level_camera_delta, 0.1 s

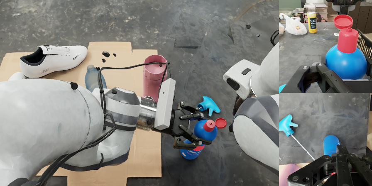R 253 606 233, 0 100 1, -12 1 -99, 2. L 198 659 243, 96 23 -17, -17 0 -99, 63. Camera 855, 0 87 49, 100 0 0

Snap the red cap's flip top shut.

R478494505499502500501 L499502501499500501460
